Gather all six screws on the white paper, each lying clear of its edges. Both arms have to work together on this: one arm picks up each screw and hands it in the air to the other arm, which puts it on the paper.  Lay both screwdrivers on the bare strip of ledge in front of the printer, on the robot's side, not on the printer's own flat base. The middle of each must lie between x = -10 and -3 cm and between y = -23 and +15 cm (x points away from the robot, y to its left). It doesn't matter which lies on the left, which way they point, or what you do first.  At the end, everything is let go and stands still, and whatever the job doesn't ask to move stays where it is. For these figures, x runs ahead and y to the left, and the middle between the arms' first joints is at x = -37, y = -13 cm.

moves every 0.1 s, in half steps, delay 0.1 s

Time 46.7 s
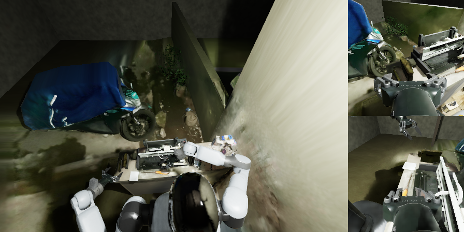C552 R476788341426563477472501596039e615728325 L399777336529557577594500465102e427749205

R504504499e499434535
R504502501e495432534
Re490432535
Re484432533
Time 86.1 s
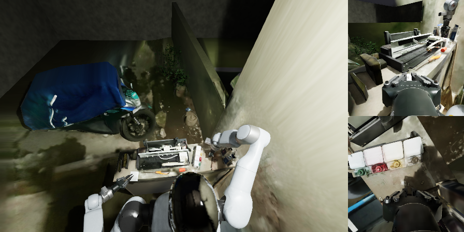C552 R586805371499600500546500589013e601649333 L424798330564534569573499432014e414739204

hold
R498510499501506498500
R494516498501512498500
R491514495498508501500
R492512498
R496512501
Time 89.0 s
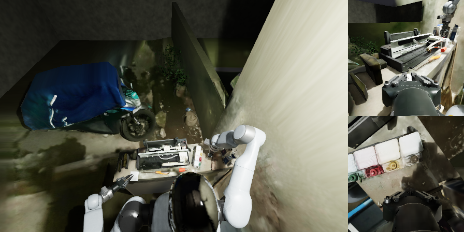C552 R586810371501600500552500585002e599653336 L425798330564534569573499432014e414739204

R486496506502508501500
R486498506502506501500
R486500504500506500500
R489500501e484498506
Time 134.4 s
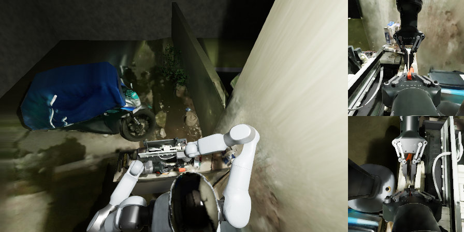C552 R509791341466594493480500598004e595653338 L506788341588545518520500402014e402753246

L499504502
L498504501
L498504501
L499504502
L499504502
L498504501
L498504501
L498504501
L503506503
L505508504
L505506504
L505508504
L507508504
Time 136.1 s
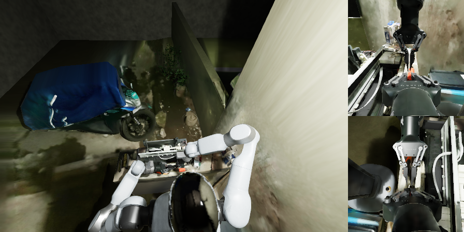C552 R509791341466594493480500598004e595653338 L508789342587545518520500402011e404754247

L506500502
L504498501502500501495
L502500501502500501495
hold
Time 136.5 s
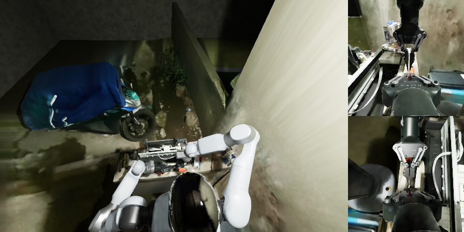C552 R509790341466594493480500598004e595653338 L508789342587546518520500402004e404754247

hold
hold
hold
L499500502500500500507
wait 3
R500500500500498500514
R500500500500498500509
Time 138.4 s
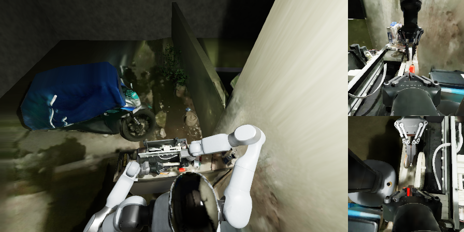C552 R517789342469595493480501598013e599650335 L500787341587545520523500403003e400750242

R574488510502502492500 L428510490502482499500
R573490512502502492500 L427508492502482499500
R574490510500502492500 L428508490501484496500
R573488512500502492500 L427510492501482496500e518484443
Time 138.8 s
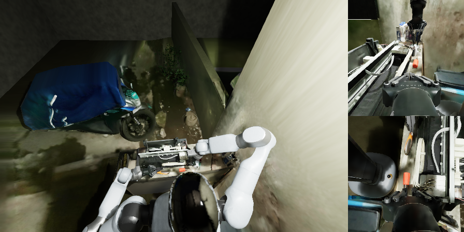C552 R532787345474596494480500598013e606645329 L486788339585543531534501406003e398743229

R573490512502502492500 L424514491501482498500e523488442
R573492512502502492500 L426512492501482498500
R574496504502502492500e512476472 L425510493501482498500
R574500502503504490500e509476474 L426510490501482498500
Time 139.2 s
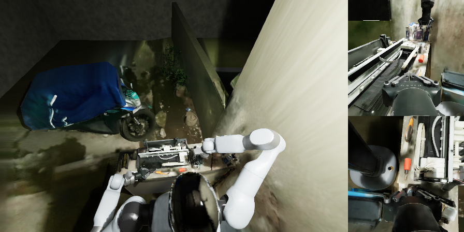C552 R548785347480598495481501598013e611641322 L469790337581540543547501411003e403740217

R578504497501504488500 L424512489501482498500
R576506494501502490500 L424512491501482496500
R576506494503502490500 L424512491501482496500
R576506494503504490500 L424512491501482498500
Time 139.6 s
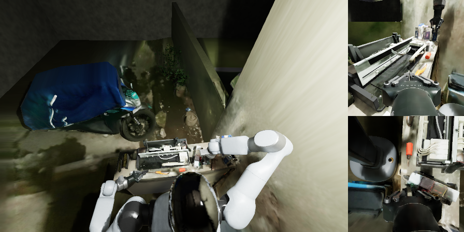C552 R563786347487599497483501599013e613638318 L455791336576538553557501418003e406737210

R572510495501504490500 L424512489501482498500
R568516496501502490500e502494494 L424512489501482498500
R557534497502502492500 L424514489501482498500
R548550499502502492500 L424512491501482498500
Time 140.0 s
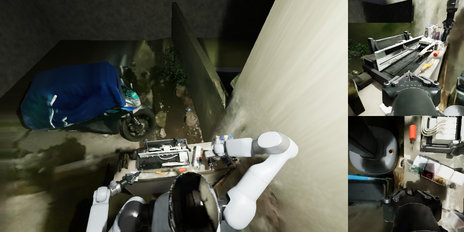C552 R575788345493600498484501599013e616637315 L442793334570536562566501425003e410736205

R543564495500502494500 L433524487501488498500
R540566497500502494500 L444536484501492498500e514516502
R534552497 L452550485e510522509
R526538497499502496500 L459556484
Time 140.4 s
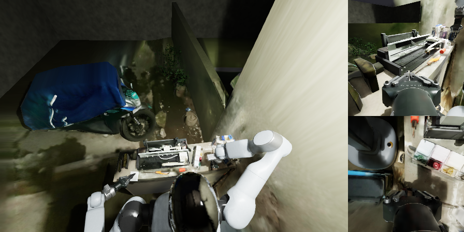C552 R585800345498600500485500599013e616643321 L428798332565534568572500431003e412738204

R515520500 L476540489
R506508500 L484530491
R503502503 L486526492
R503502503 L488520492498500501514
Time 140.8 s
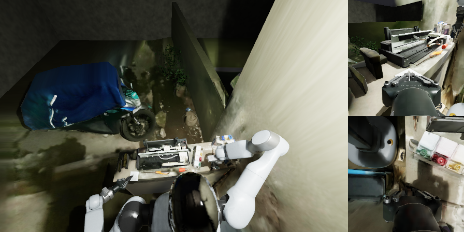C552 R587804345499600499486501599013e616646323 L423805330564534569573500432003e412740206

L495510496498500501512
L500502500500500500509
hold
hold
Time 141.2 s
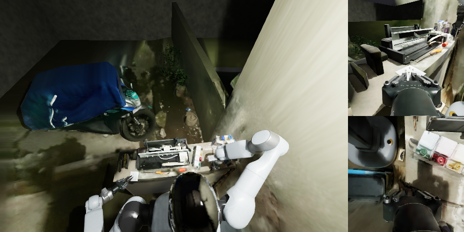C552 R587804345499600499486501599013e616646323 L422807330564534569573500432014e412740207

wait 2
L499492496
L495486495
L492476492
L494474492
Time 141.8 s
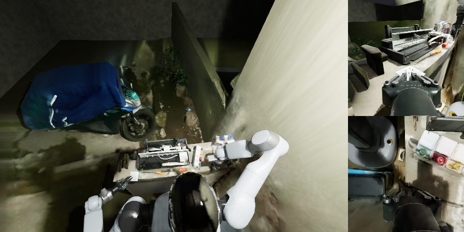C552 R587804345499600499486501599013e616646323 L421806329564534569573500432014e412740206

L493476494
L495480495
L495482495e487480494
L499486498e487480496
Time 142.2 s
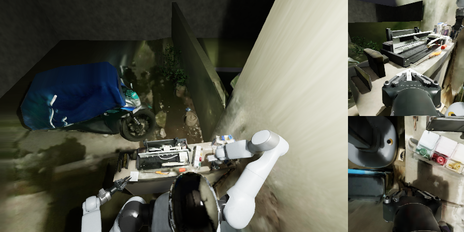C552 R587804345499600499486501599013e616646323 L420802327564534569573499432014e412737204

L499490498
L499490498
L497488497
L497486497
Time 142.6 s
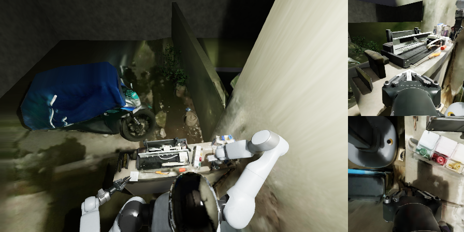C552 R587804345499600499486501599013e616646323 L420800327564534569573500432014e410735204

L499490498
L500494500
hold
hold
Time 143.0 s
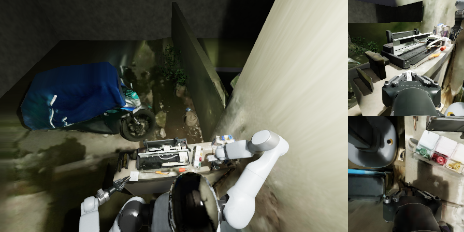C552 R587804345499600499486501599013e616647323 L419799327564534569573500432014e410734203

hold
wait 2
R496508499
R494514498
R492512498
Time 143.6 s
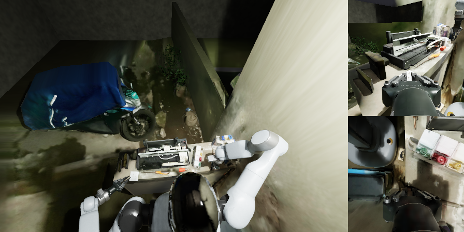C552 R587805345500600499486500599013e616647323 L419798327564534569573500432014e410734203

R494510500
R496510501
R496510501
R496508501
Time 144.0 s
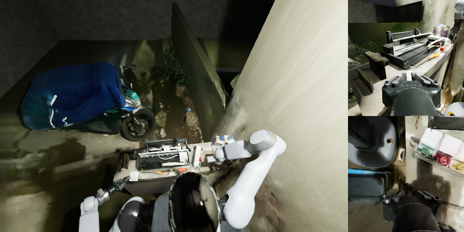C552 R587808345500600499486501599013e616649325 L419798327564534569573500432014e410734203

R496508501
R498506501
R498504501
R495504503502500501495
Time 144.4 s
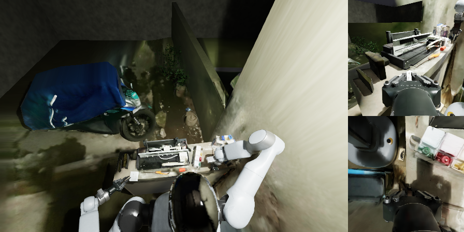C552 R587809345500600499486501599013e616650326 L419798327564534569573500432014e410734203

R496506501502498501495
R496504499499498502495
R494500498499500502495
R496500499500500500495
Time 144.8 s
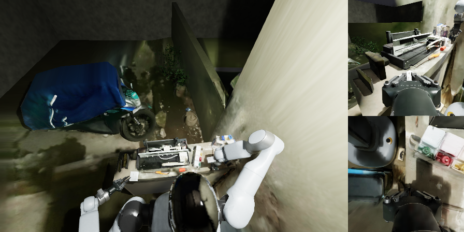C552 R587810345500600500486500599006e616651326 L419798327564534569573500432014e410734203

hold
R494500498
R494500498
R495500496499500502507
R497500497
R497500497
R497500497
R497500497
R497500497
R497500497
R494490498 L510498501499502502500
R494480498 L518496503499506502500
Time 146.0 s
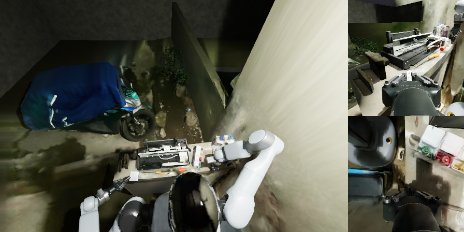C552 R587810345500600500486500599004e616650326 L420798327564534568573500432014e410734203

R485458500 L540492507499510502500
R478444498499500504500 L559490510499514502500
R470434502498500506500 L571484512499516502500
R463432504498500506500 L571482514499516504500
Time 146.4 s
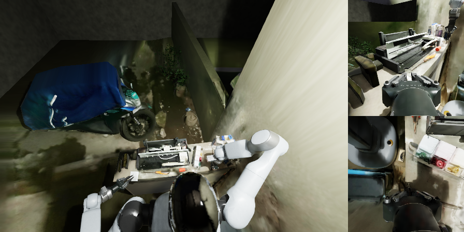C552 R584802345499600499486501599004e616645322 L428797328569536563568500426014e409734204

R459434505500498506500 L573482514499518504500
R455436504500496506500 L575482515499518502500
R445454503499498510500 L573482514499516502500
R434468506499498510500 L573484512499516502500
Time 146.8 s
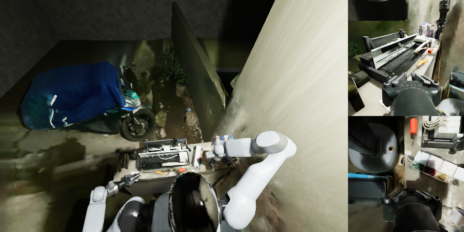C552 R577790345495600498485501599004e615637317 L442793330575538554559500419014e405733207

R426482504499496512500e480494511 L573482512501518504500
R422488505499496512500 L573482512501518504500
R424494504499496512500 L573482512499518502500
R424494506499496510500 L573482512499516502500
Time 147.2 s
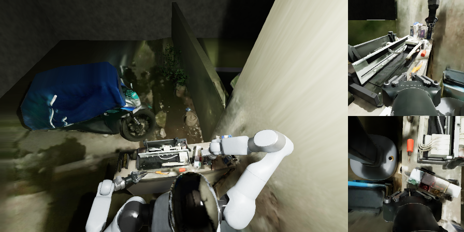C552 R563786346487599497484501599004e612636318 L456790332580540545549501413014e402734212

R422494505499498510500 L571482514499516504500
R422494503499498512500 L573482512499518502500
R424500497497496510500 L573482514501518502500e488524549
R423504493497496510500 L571486512499516504500e492526550
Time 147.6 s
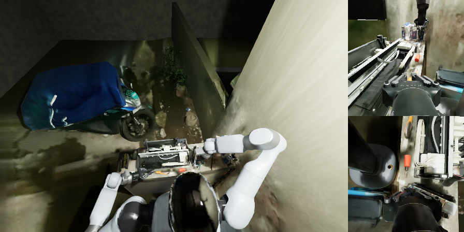C552 R550785347481598496483501598004e609638322 L468787334583542536540500408014e398736220

R422508490500498508500 L571482512499516502500
R424510489500498508500 L571482512499518502500
R423508485498496508500 L571486512499516504500
R425508487498498508500 L571486512501516504500
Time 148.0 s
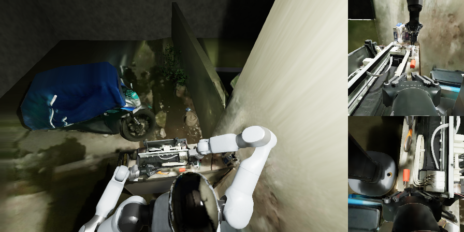C552 R535787346475597495481500598004e604642328 L483784337586544526529499404014e396741231

R426508490500498508500 L567496513501512502500
R432508489498498508500 L557508512500508500500
R453506491498498506500 L542510507
R462504496 L531514509
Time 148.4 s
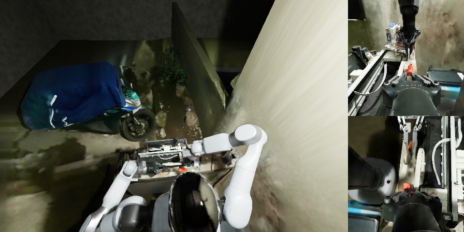C552 R520789343470595494480500598004e597647334 L497783339587545518520500402014e397746242

R464502494499500504500 L526516509
R464502494 L525516507
R472502496499498504500e504522509 L519514507
R476500495e508522508 L517512507
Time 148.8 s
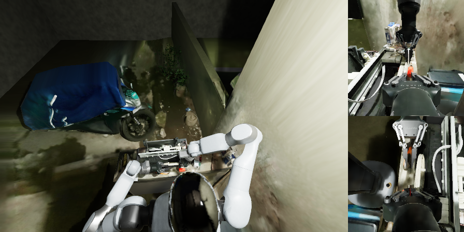C552 R514790342469595493479500598004e595649336 L502786340587545518520500402014e399750244

R482500497 L511508505
R484498498499500504500 L509506505
R486500498 L509508505
R484498498 L509508505
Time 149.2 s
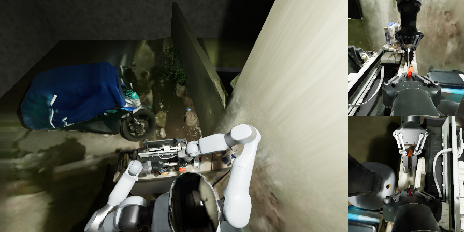C552 R512791342468594493479501598004e595652337 L504787341587545518520500402014e400751245

R484498498 L507508504
R484498498 L509508507
R488500499e508512502 L505506504
R494498498e512512501 L501504502
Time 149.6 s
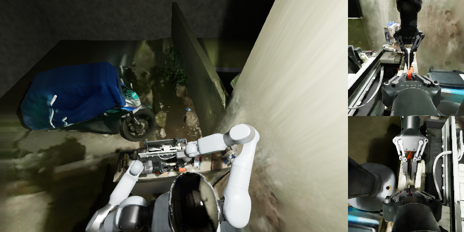C552 R509791341467594493479500598004e594653338 L506788341587545518520500402014e401752246

R496498499
R496498499
R497498497
R496496499
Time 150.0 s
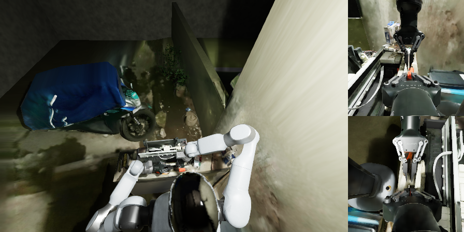C552 R509791341467594493479500598004e595654338 L506788341587545518520500402014e401752246

R496496499
R498498499
R498498499
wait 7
L506502502
L510504503
L508504500
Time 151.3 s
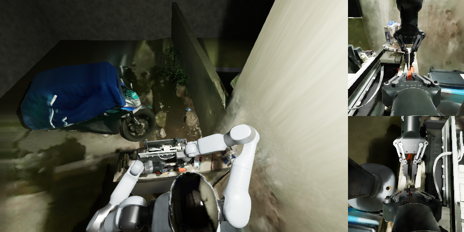C552 R509791341467594492479500598004e595654338 L506788341587545518520500402014e402753246

L506504502
L506506502
L506506500
L504504499500500500495
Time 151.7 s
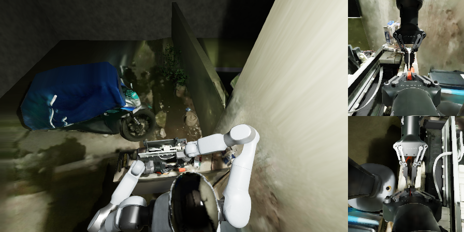C552 R509791341467594492479500598004e595654338 L508789342587545518520500402014e403753247

L502500501500500500495
L501498502500500500495
L504498501
L504500501500500500495
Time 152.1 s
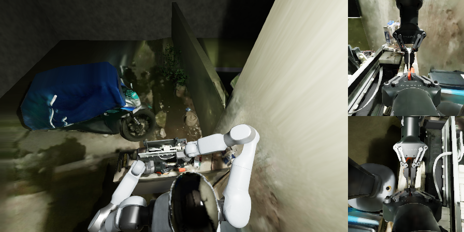C552 R509791341467594492479500598004e595654338 L508790342587545518520500402009e403754247

L502500501500500500495
L500498500500500500495
hold
hold
L500500500500500500507
hold
hold
hold
L498500499
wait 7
L500500500500500500514
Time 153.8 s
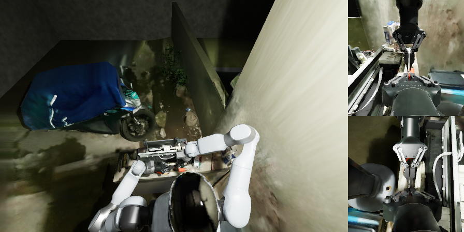C552 R509791341467594492479500598004e595654338 L509790342587545518520500402004e403754247

L500500500500500500509
L500500500500500500506
hold
hold
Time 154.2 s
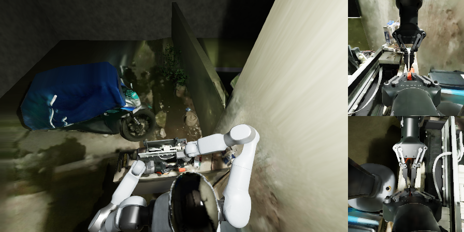C552 R509791341467594492479500598004e595654338 L509790342587545518520500402013e403754247

hold
L496500499
L494500498
L496500499500500500495
L498500499500500500495
L502500499
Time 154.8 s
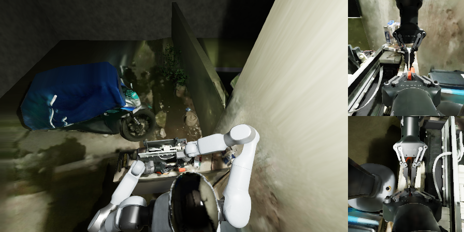C552 R509791341467594492479500598004e595654338 L508790342587545518520500402010e403753247

L504500499
L504500499500500500495
L504500499500500500495
hold
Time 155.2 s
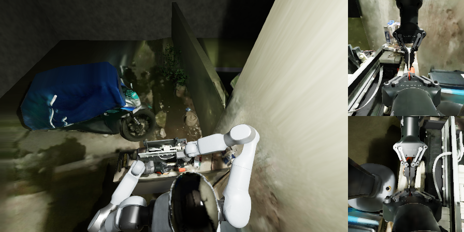C552 R509791342467594492479500598004e595654338 L508790342587545518520500402003e403753247

hold
hold
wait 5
R498500499499500502514
R498498499499500502509
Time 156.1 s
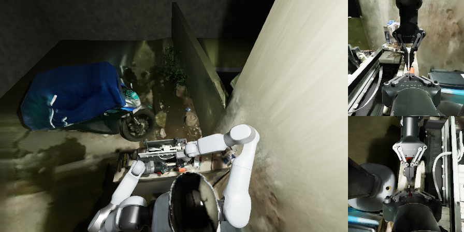C552 R509791342467594493479500598005e595654338 L508790342587545518520500402001e403754247

R501500498500500500506
hold
hold
R501500504
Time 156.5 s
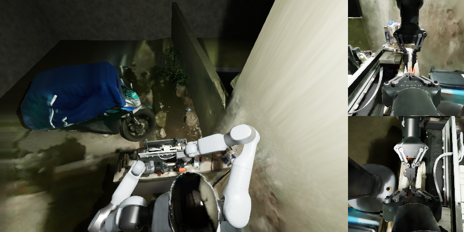C552 R509790341466594492479501598013e596654338 L508790342587545519521500402001e403753247

R511500505501504498500 L490496497
R521498506501508498500 L483492495
R547494511499514496500 L460486493500498500500
R565492512496518493500 L445482489500496500500
R575490515496522491500 L432492489500490500500
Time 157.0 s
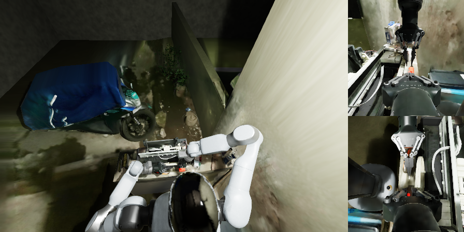C552 R514790342468594493485502599013e599653336 L503788341587545519521500402001e401751244

R575490515496522491500e519460468 L430502491501484498500
R575490513496522491500e511454468 L428510490501482496500
R579490516496522491500 L428510490503482497500
R577490513496522491500 L426510492502480499500
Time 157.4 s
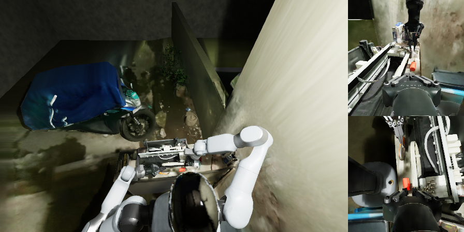C552 R529788344473596495501506600013e604646330 L490787338586543528531501405001e398744232

R577490513496522491500e513466468 L424512491501480498500
R573490512496522491500e502460469 L424512489501480496500
R577490513497522489500 L424512491501480498500e527486439
R577496505497526489500 L424514491501480498500e530490446
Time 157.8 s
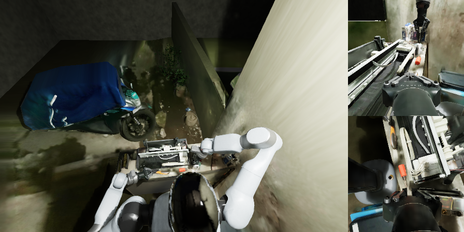C552 R542786346477597495515508599013e608641325 L477789337583541538542501409001e400739221

R577500501499532489500 L424512491501480496500
R576506494499534489500e491468479 L422514489501480496500
R576506490497532489500e476462483 L422514489501480498500
R583506492498532485500 L422512489501480498500
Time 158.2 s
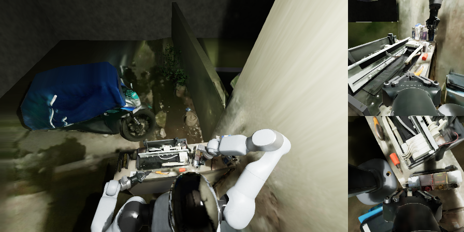C552 R558786346484599498539509592013e611636319 L461791335577538551555501416001e406737209

R579508491500534485500 L424512489501480498500
R571514491499530487500e487486494 L422514489501480496500
R565520489497528489500e476488506 L422514489501482496500
R559538496499524489500 L423518487499482498500
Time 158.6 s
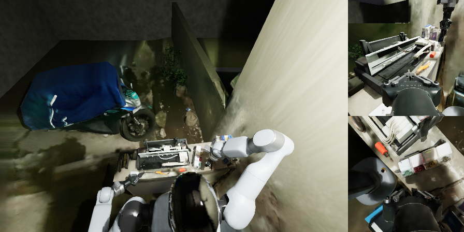C552 R570788344491600499557506582013e609633317 L449792333571536560564501423001e410735204

R549554497502520492500 L427518488499482498500
R541564493500518494500 L438532483501488498500e519510493
R540564492500516494500e502546538 L448546479500494500500e514516502
R530550498499512496500e501536527 L455554481
